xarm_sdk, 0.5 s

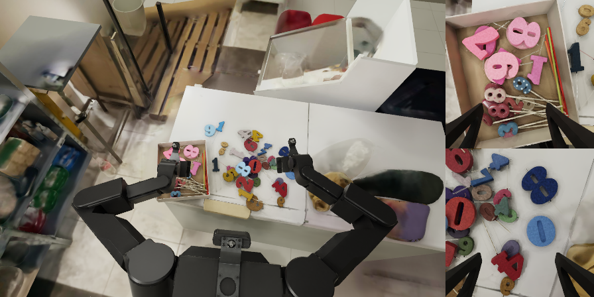R 476 -243 131, 33 5 -94, 16 -99 0, 85. L 423 238 137, 44 -3 -90, -2 -100 2, 75. Camera 6 22 1140, 46 3 -89, 8 -100 1
right.set_servo_cartesian([475.7, -242.8, 131.1, 179.8, -19.8, 9.1])
right.set_gripper_position(726)
left.set_servo_cartesian([423.1, 238.5, 136.7, 178.8, -25.9, -0.8])
left.set_gripper_position(636)

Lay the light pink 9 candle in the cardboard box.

right.set_servo_cartesian([475.9, -242.8, 131.3, 179.8, -19.8, 9.1])
right.set_gripper_position(730)
left.set_servo_cartesian([419.8, 244.5, 139.7, 179.6, -26.1, -1.1])
left.set_gripper_position(631)
